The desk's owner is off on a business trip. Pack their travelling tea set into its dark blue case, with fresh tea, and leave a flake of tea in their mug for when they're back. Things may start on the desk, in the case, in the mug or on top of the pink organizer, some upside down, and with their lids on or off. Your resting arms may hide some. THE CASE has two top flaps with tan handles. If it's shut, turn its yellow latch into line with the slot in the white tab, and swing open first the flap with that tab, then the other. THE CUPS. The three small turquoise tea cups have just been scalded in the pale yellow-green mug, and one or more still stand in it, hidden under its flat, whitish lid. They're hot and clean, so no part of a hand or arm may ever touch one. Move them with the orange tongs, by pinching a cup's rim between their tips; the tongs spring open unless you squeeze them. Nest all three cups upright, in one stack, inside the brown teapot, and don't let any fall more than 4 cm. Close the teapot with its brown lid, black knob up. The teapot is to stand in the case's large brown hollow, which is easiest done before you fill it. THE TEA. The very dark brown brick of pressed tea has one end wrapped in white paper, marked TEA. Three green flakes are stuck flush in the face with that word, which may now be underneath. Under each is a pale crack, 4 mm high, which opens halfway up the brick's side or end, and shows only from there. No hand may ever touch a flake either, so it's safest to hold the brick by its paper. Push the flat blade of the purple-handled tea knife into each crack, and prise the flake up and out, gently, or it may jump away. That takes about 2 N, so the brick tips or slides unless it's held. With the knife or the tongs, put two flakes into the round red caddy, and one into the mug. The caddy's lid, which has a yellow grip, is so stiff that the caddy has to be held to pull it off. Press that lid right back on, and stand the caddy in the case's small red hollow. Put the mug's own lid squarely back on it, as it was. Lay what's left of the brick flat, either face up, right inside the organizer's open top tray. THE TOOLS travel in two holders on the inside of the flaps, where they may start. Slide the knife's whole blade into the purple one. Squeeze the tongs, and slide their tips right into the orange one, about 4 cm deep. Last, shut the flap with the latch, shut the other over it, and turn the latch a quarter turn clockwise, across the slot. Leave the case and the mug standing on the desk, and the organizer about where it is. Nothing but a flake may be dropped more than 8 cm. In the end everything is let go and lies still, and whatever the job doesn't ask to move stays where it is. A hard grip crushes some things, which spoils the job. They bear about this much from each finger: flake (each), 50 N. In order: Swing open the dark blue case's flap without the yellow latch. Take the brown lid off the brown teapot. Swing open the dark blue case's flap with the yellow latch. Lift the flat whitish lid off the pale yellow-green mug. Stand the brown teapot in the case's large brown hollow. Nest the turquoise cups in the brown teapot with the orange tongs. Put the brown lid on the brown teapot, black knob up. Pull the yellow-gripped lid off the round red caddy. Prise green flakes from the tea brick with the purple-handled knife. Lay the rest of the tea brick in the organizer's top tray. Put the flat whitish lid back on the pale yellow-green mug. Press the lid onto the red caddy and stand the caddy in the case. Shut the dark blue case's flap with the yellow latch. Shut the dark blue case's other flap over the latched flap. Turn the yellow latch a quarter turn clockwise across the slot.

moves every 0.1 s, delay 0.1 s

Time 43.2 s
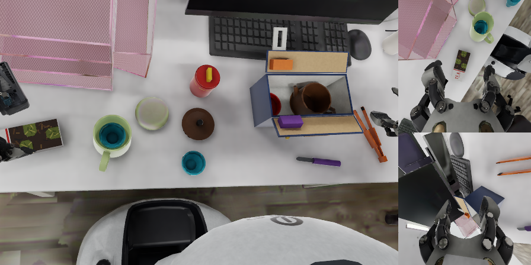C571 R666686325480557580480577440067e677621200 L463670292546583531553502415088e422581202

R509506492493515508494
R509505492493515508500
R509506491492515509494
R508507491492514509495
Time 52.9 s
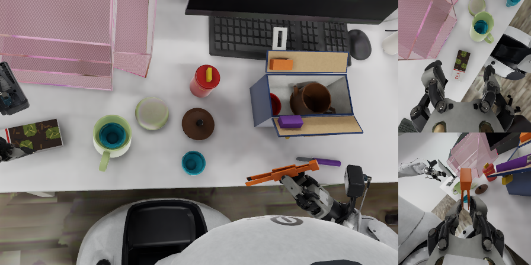C571 R592683277418495557543559568019e666630187 L463670292546583531553502415088e422581202

R481494504508486488500e525490534
R480494502508485488500
R480494504508485488500
R482493506508486488500
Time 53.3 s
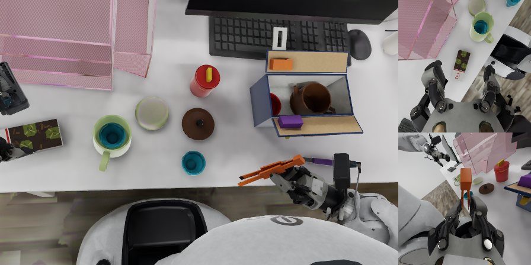C571 R584681278408505539537544582019e673627198 L463670292546583531553502415088e422581202

R482493508509486488500e514494533
R482494508509486488500e512495534
R483494509508486488500
R484493510508487488500
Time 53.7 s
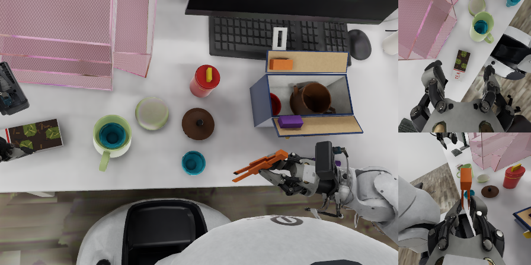C571 R577680280404519521526529592019e677627210 L463670292546583531553502415088e422581202

R485493512509487488500
R485493514510488488500
R490494511506493494500e500502521
R492494510505494495500e500501521
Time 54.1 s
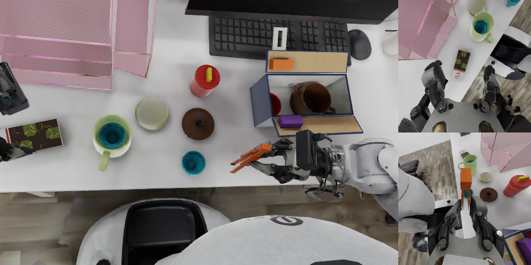C571 R571679283406533507513515598019e677630219 L463670292546583531553502415088e422581202

R495499510506492491500
R494496511506493492500
R495496508504496496500
R496497506503496497500
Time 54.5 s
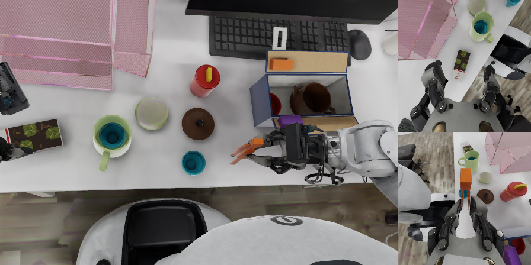C571 R569678286410543501505507600019e676632226 L463670292546583531553502415088e422581202

R497499506503496496500e500498515
R497498508503496496500e501496517
R498499508503496495500
R498499508504496495500
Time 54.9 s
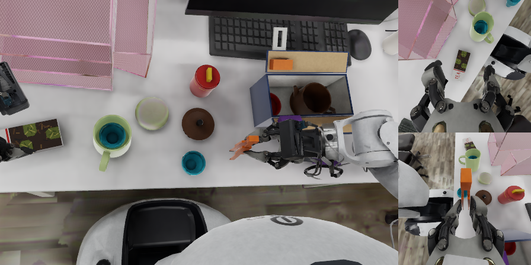C571 R567678288412548498499503600019e675632231 L463670292546583531553502415088e422581202

R497498505503497497500
R499498503
Re502495504
Re502495504
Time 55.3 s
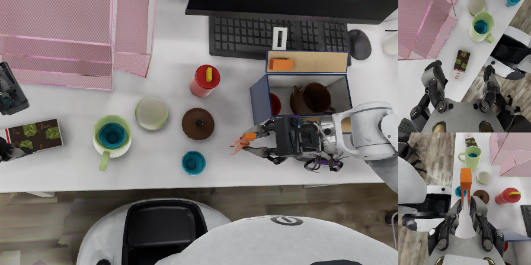C571 R567677290414551496496500600019e674633234 L463670292546583531553502415088e422581202

hold
hold
hold
hold
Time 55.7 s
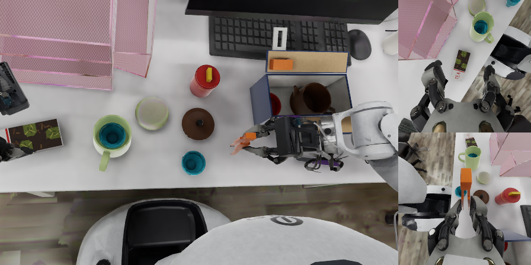C571 R567677290414551496496500600019e674632234 L463670292546583531553502415088e422581202

hold
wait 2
R489502500
R478504499
R467504497
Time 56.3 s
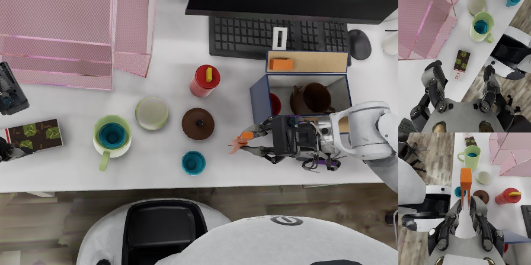C571 R564678290414552497496500600019e673634235 L463670292546583531553502415088e422581202

R464503497
R472501498
R477503498500500500500e488510512
R479506499e488509512
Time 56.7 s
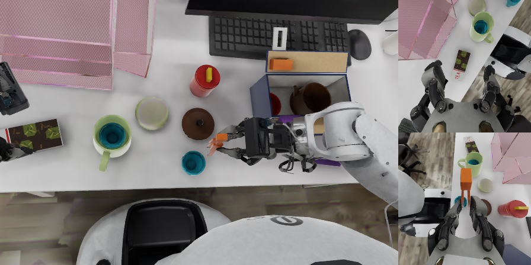C571 R552680289414551497496500600019e666642239 L463670292546583531553502415088e422581202

R480505497
R486503499
R492506500
R496509500
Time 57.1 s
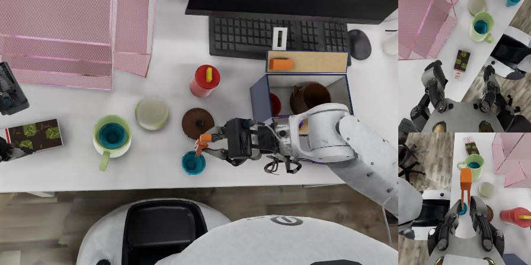C571 R546682289414552497496500600019e663645241 L463670292546583531553502415088e422581202

R497509499
R497506498
R498505498
R499506498e501498504
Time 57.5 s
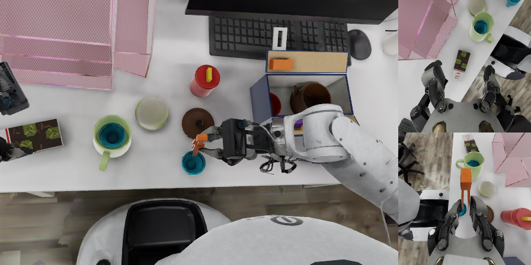C571 R545685290415552497497500600019e661646241 L463670292546583531553502415088e422581202

R500508498e501497504
R501508500
R500505500
R499502499500499499482
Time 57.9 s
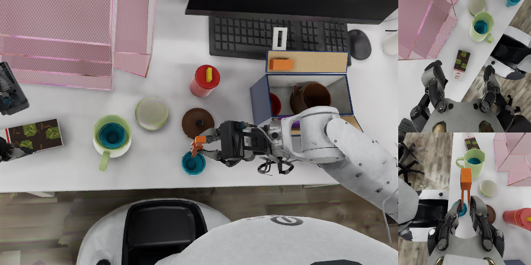C571 R545688289415552497497500600019e662646242 L463670292546583531553502415088e422581202

R499500498500499500482
R499500499500500500488
R500501499500500500488
R500501499500500500488
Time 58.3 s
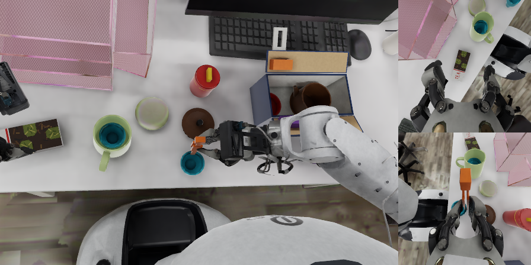C571 R545688289415552497496500600013e662646242 L463670292546583531553502415088e422581202

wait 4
R501489501
R502477502
R509467516501505500489
R516464528501508500489
R524464535501510500489
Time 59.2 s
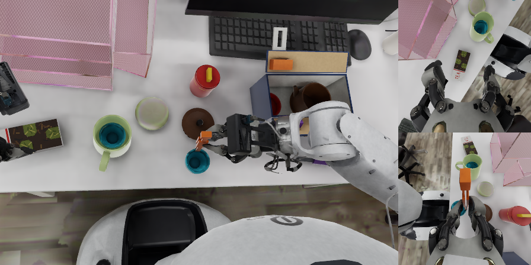C571 R547679292415552499500502600012e664643243 L463670292546583531553502415088e422581202

R528464539502511500490
R532466539502512500490
R533468538502512500490
R530474532502510500490
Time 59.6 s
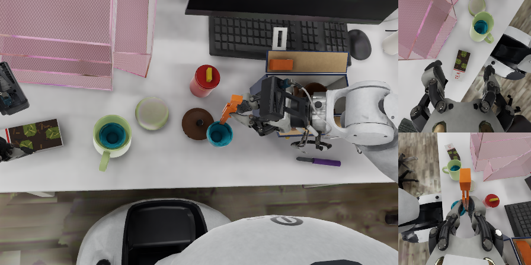C571 R559666306416552513516502599012e670635244 L463670292546583531553502415088e422581202

R527479527501508500490e507490496
R526482525501508500490e506492496
R516488516501505500490
R518490514500505500490
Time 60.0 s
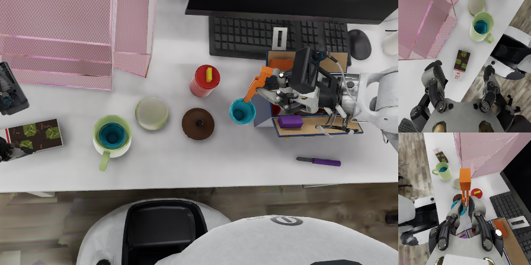C571 R569659317418552523527500596012e673630243 L463670292546583531553502415088e422581202

R524487518500507501490
R530485524501508500490
R518490515501505500490
R520491514501505500490
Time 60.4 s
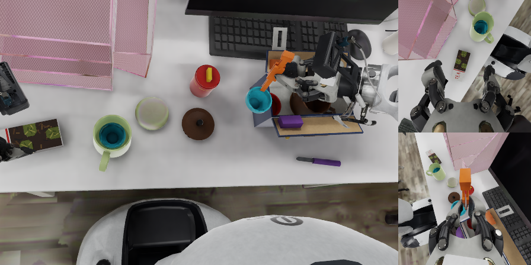C571 R578655323420553529535501594012e676626241 L463670292546583531553502415088e422581202

R526490516501507501490
R533490520501508500490
R521494512500505500490
R522495510500505500490
